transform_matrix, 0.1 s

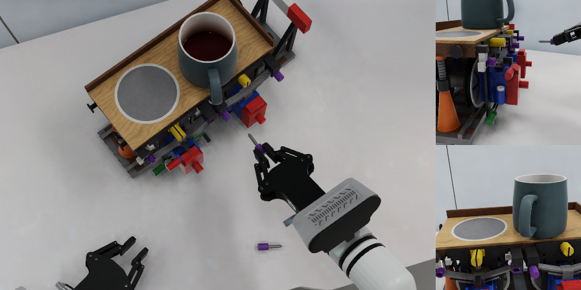R 370 -121 132, 87 28 -42, 30 -95 -1, 10. L 302 101 42, 52 -79 -33, -84 -54 -1, 20. Camera 166 10 922, 28 -9 -96, -29 -96 0
right matrix: 0.402 0.300 0.865 0.370 0.117 -0.954 0.276 -0.121 0.908 -0.010 -0.419 0.132; gripper: 0.010
left matrix: 0.172 -0.839 0.517 0.302 -0.280 -0.545 -0.791 0.101 0.944 -0.008 -0.328 0.042; gripper: 0.020

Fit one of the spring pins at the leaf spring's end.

right matrix: 0.359 0.372 0.856 0.386 0.144 -0.928 0.343 -0.086 0.922 0.000 -0.387 0.122; gripper: 0.000
left matrix: 0.172 -0.839 0.517 0.302 -0.280 -0.544 -0.791 0.101 0.945 -0.009 -0.328 0.043
